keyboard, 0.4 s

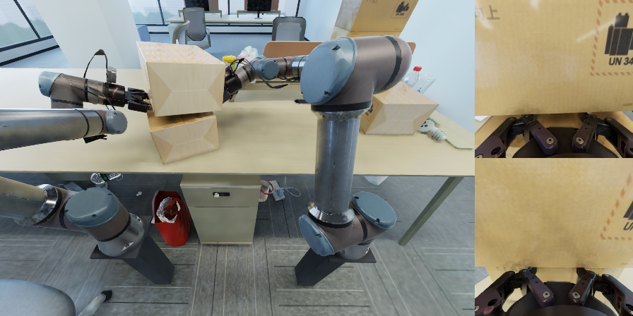R -145 362 742, -84 38 -38, -41 0 91, 87. L -312 332 660, 83 40 39, 42 0 -91, 88. Camera 514, 0 69 72, 100 0 0

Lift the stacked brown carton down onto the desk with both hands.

R> a20 s3 q3 L> a16 s11 q2 j1
